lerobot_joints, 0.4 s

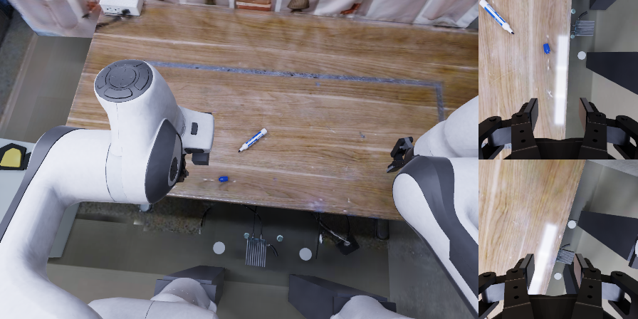R joints 4 -37 1 -154 -2 116 36, 336 -226 284, -3 -3 -100, -96 -26 4, 43. L joints 0 -39 1 -155 -2 116 45, 333 247 291, 0 -5 -100, -100 -3 0, 44. Camera 148 108 934, 30 3 -95, 9 -100 0
{"right_j1.pos": 4.5, "right_j2.pos": -36.6, "right_j3.pos": 0.7, "right_j4.pos": -154.2, "right_j5.pos": -1.6, "right_j6.pos": 115.9, "right_j7.pos": 35.8, "right_grip.pos": 50, "left_j1.pos": 0.2, "left_j2.pos": -39.4, "left_j3.pos": 0.8, "left_j4.pos": -155.3, "left_j5.pos": -2.2, "left_j6.pos": 115.9, "left_j7.pos": 45.2, "left_grip.pos": 52}

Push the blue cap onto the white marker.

{"right_j1.pos": 8.9, "right_j2.pos": -33.2, "right_j3.pos": 0.8, "right_j4.pos": -154.9, "right_j5.pos": -4.5, "right_j6.pos": 121.4, "right_j7.pos": 24.3, "right_grip.pos": 47, "left_j1.pos": -0.3, "left_j2.pos": -37.2, "left_j3.pos": 1.8, "left_j4.pos": -157.7, "left_j5.pos": -4.5, "left_j6.pos": 120.7, "left_j7.pos": 45.5, "left_grip.pos": 47}
